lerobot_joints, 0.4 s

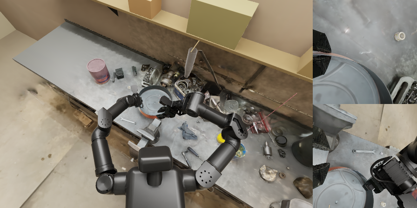R joints -91 -50 67 -115 -90 69 8, 446 -37 275, 23 58 -78, 93 -36 0, 25. L joints 87 161 69 -56 147 27 49, 662 135 75, 44 8 -90, 17 -99 0, 4. Camera -48 -15 1302, 49 -1 -87, -4 -100 -1
{"right_j1.pos": -90.7, "right_j2.pos": -50.1, "right_j3.pos": 67.4, "right_j4.pos": -115.5, "right_j5.pos": -89.5, "right_j6.pos": 68.6, "right_j7.pos": 8.1, "right_grip.pos": 26, "left_j1.pos": 86.9, "left_j2.pos": 161.0, "left_j3.pos": 68.6, "left_j4.pos": -55.9, "left_j5.pos": 146.8, "left_j6.pos": 26.9, "left_j7.pos": 49.2, "left_grip.pos": 4}

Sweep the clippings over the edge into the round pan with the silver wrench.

{"right_j1.pos": -90.7, "right_j2.pos": -50.1, "right_j3.pos": 67.4, "right_j4.pos": -115.5, "right_j5.pos": -89.5, "right_j6.pos": 68.6, "right_j7.pos": 8.1, "right_grip.pos": 26, "left_j1.pos": 88.7, "left_j2.pos": 162.2, "left_j3.pos": 68.0, "left_j4.pos": -53.7, "left_j5.pos": 145.9, "left_j6.pos": 26.2, "left_j7.pos": 47.8, "left_grip.pos": 0}
